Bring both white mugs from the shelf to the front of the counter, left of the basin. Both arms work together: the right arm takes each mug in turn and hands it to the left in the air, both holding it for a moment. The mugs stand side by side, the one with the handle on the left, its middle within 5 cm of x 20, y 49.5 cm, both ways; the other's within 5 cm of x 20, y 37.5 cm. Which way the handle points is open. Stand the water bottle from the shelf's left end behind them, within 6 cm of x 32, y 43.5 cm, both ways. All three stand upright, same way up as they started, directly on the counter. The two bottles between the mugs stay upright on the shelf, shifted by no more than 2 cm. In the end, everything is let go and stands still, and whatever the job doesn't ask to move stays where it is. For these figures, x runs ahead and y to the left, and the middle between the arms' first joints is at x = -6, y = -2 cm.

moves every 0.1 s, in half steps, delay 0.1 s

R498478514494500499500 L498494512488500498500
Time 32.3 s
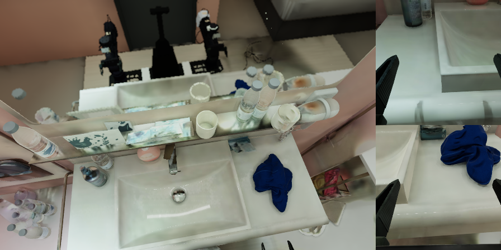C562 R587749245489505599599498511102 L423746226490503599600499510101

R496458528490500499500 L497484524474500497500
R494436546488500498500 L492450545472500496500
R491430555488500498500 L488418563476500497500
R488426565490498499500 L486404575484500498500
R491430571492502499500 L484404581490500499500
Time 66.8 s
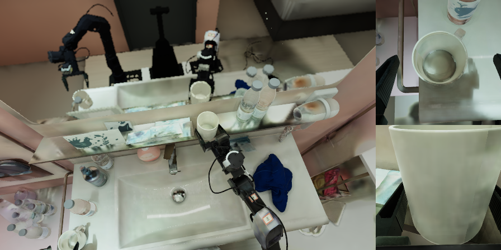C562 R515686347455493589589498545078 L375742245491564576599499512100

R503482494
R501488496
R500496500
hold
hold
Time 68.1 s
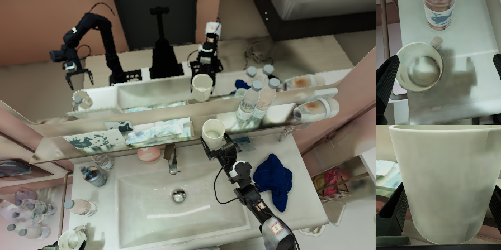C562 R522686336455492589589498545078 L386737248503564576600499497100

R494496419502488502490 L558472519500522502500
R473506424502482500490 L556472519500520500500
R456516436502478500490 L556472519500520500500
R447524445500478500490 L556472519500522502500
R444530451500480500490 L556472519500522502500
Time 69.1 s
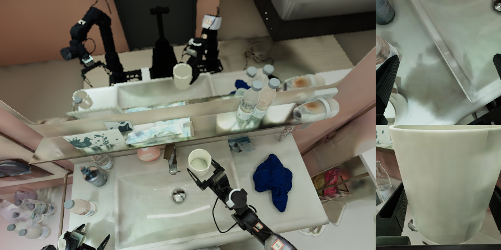C562 R503694310431490571572499569078 L415724258530564571592499462100

R439542456498480498490 L558472519500522500500
R437546456496480498490 L558472519500522500500
R437546456496478498490 L556474519500522502500
R437544456498478498490 L556474521500522502500
R439544456498478498490 L556474521500522500500
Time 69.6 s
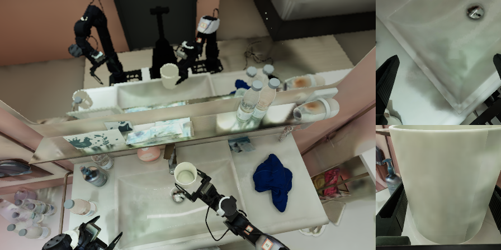C562 R491701300420489559559498580078 L429716262542564564584500445100

R439546456497478496490 L556474521500522500500
R439546456497478496490 L556474521498520500500
R439546456498480498490 L558474521498520500500
R439546454498480498490 L558474521500522500500
R437550454497478496490 L556474521500522502500
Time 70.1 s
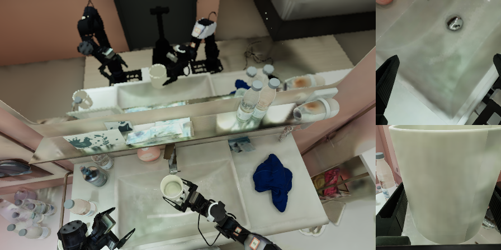C562 R478708290411489545545498589078 L444710266554564555572500431100

R441548458497480496490 L552478521500520502500
R450540465498482498490 L544480518500516500500
R459532471498486498490 L534484514500512500500
R474524483498492498490 L521492509500506500500
R478520483498494498490 L517494508500506500500
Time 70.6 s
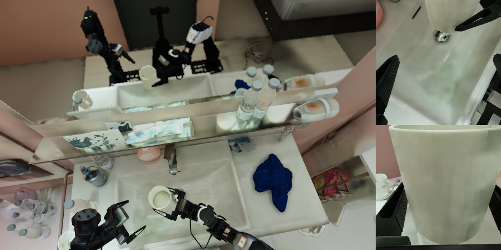C562 R468715282406491533534498594078 L453705269560564548563500422100

R478516483500492500490 L517494508500506502500
R476516481500492500490 L517494510500506502500
R480518485498494498490 L515496508
R482518486498494498490 L511496505498504500500
R484516486498494498490 L511496505498506500500
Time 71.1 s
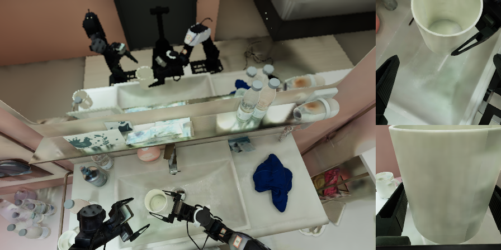C562 R465716280405490529530498595078 L457703270562564546559500419100

R484516486498494498490 L513496508
R484514486498494498490 L513496508500504500500
R487510490 L508498503
R491508493
R495508495
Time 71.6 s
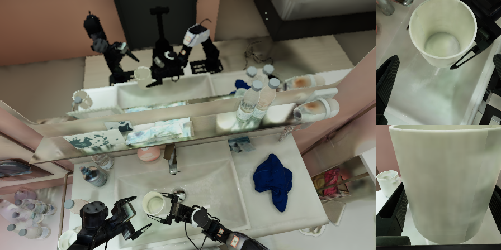C562 R463717278404490527527499596078 L459702271563564544557500418100

R495510495
R495510495
R497508496
R498504498
hold
hold
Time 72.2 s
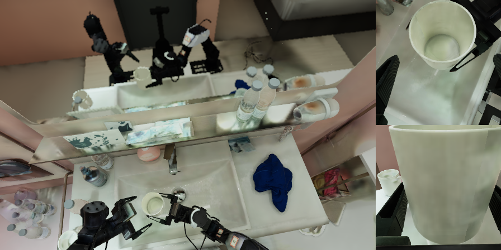C562 R462718278404491526526499596078 L459702271563564544557500418100

L509510509
L518518518
L526526521
L526526519
L522524515
L511514507
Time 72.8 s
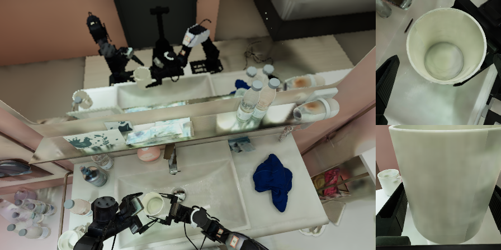C562 R462718278404491526526499596078 L464708276563564543557499418100

L509510505
L509510505
L511512505
L509510505
L509508505
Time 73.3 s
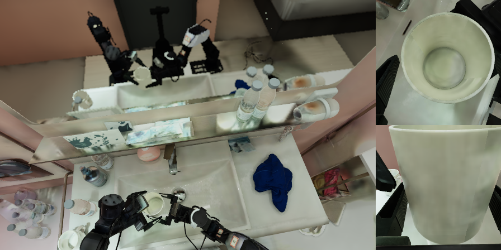C562 R462718278404491526526499596078 L467711278563565543557499418100

L507508507
L507510505
L504506502500500502460
L500502500500500502460
L500500502500500500460
